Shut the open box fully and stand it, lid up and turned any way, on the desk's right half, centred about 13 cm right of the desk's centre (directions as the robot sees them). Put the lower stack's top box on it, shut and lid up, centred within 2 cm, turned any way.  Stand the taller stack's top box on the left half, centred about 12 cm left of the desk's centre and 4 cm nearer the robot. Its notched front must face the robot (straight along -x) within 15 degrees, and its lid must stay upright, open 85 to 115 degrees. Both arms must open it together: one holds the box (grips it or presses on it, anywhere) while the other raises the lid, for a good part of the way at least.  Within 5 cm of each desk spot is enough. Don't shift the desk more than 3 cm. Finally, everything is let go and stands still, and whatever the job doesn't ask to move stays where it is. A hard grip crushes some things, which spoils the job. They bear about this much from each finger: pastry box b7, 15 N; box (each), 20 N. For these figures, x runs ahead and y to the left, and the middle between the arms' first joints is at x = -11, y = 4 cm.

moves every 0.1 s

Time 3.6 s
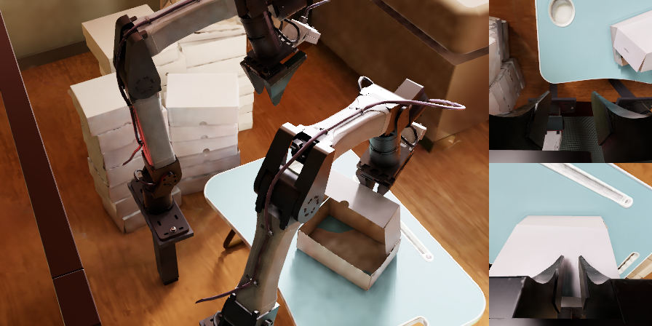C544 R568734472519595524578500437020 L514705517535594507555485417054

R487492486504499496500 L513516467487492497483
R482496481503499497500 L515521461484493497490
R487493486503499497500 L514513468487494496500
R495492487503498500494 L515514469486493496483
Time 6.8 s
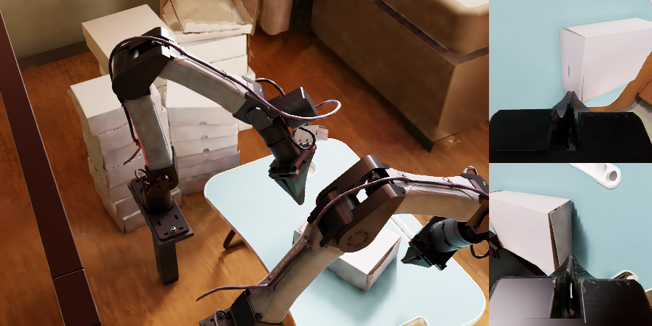C544 R581753446479585549568549445000 L531751485552584482567447448000

R493497504506500503500
R493496504505499503500
R492496503505499504500
R492495503505500504500
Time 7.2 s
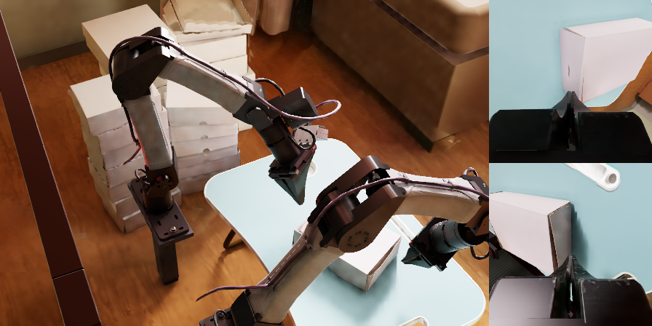C544 R582753447479584550568549446000 L531751485552584482567447448000

R492495503504500504500
R492496502503500504500
R493497501502500503500
R493498500501500503500
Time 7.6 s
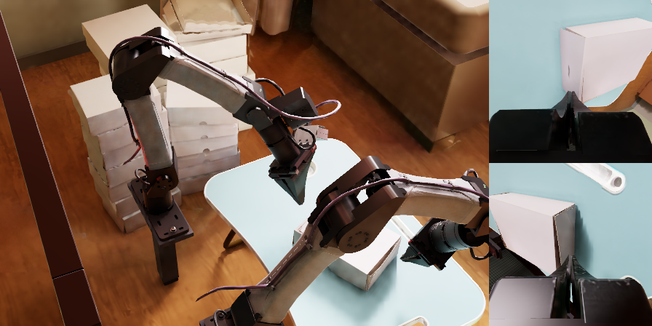C544 R581753448478582553567552447000 L531751485552584482567447448000

R494498498
R496497498
R496497498
R497497499
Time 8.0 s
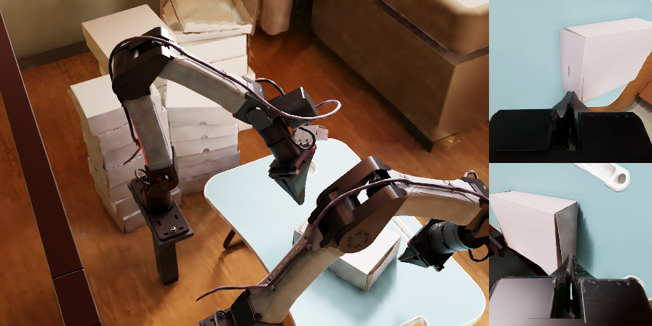C544 R580753448477582553566553447000 L531751485552584482567447448000

R498498499
R499498500
hold
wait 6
R496512500500502499500 L503514499500502501500
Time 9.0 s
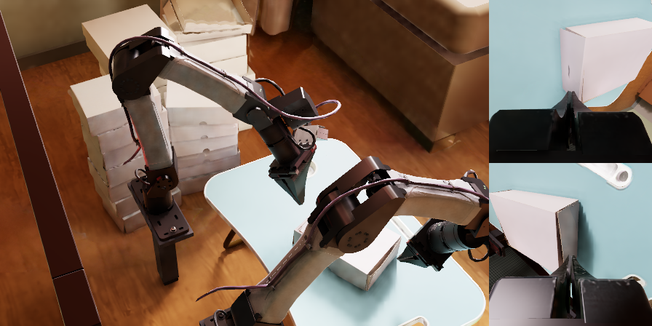C544 R579752447476581553566554447000 L531751485552584482567447448000

R492526500500504499500 L506528498500504501500
R491530503500504499500 L511531495500504500500
R499527510501504496500 L516528493500504499500
R504518515502503493500 L521515489500503496500
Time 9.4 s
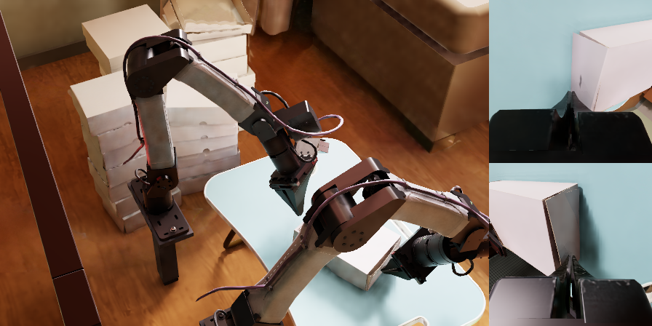C544 R572760446473581552561556444000 L532760485548586481568450447000

R503513520502502492500 L525509486500503495500
R506507518502501493500 L520505490500501496500
R509505514502501494500 L517501495500500497500
R514505502502502495500 L520498491499500496500
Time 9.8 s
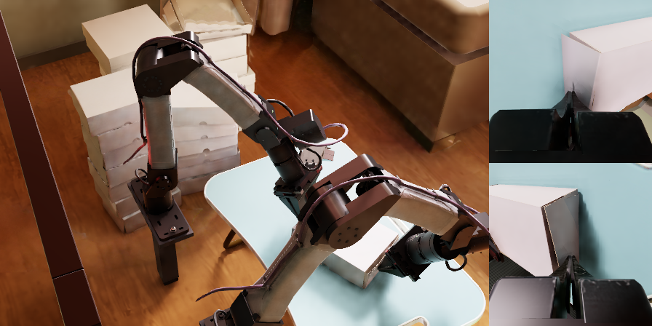C544 R571762448476582552563554444000 L534763482548586481567450445000

R516505493502503496500 L524498484499501496500
R520505482502503497500 L531497475499503496500
R522504474501504497500 L537493468499504495500
R524504469501503498500 L542491465498503494500
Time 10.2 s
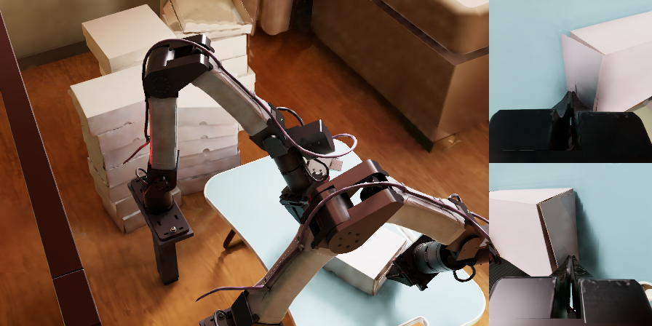C544 R576762442481582554561553441000 L537764475545587479566452442000

R523503467501502499500 L542490465498502494500
R520504467500502500500 L541491466498502494500
R517509466 L539492467499502495500
R512512470499501504500 L535494471499501496500
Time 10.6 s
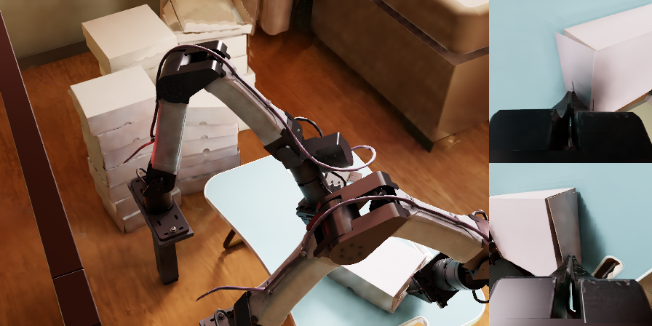C544 R583759432488582556561551439000 L546763465546586477562450439000

R510513473499500505500 L532495473499501497500
R504513483499499505500 L524496482498500497500
R500513492499498506500 L518497489
R497513497499498506500 L513497493
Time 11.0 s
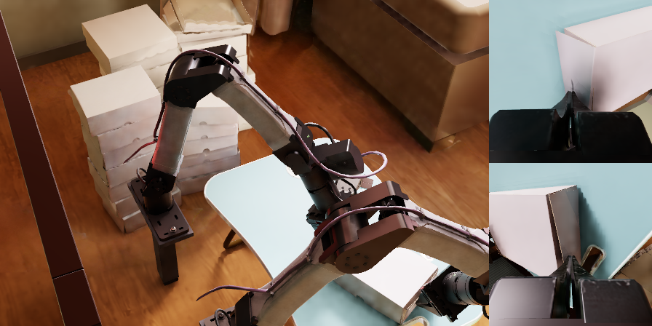C544 R586759426488582556560551438000 L550763461547585477560449438000

R498513499499498505500 L512497494
R505512492499499505500 L505496501
R512510485499499505500 L498495509
R516488480499499503500 L487476519
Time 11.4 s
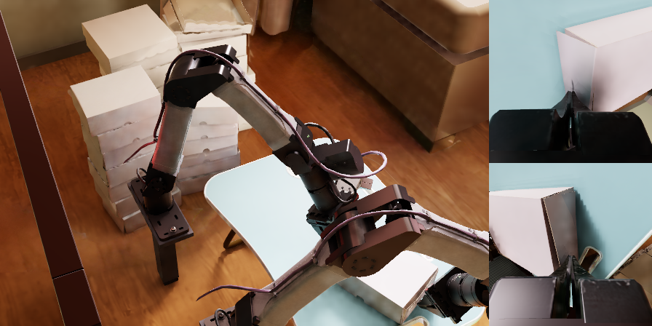C544 R588759425486581556560553439000 L549763462547585477561450439000

R517465477499499500500 L476458526
R511445481500499499514 L467442531
R502439487501498500506 L459440531499503500500
R481454499502496505514 L453460529499505504500
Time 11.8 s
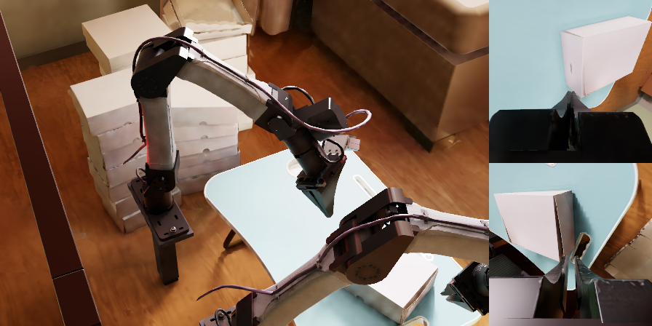C544 R594743420491582557563549440008 L544744473555581479559445441000

R467467509504495509507 L453477528499506507500
R458475516505494510508 L456485526499506508500
R467479514505496506500 L466491516498506507500
R466479521506496505509 L469491518500511505500
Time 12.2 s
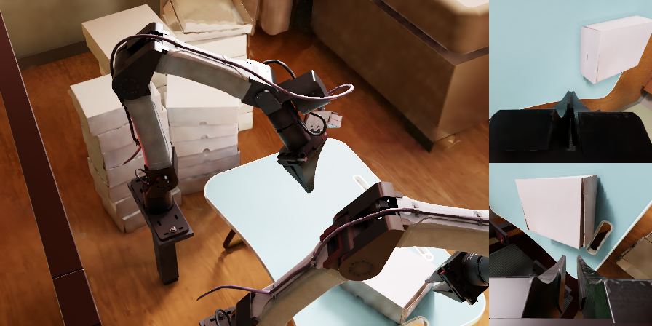C544 R586736422483579558561555443017 L534739483551584480562448441000

R464481525506496504509 L471491522502515504500
R459483529506496505506 L471487531503518502500
R469486524505497504500 L478484521502516500500
R474488526505498503511 L478483520502518499500
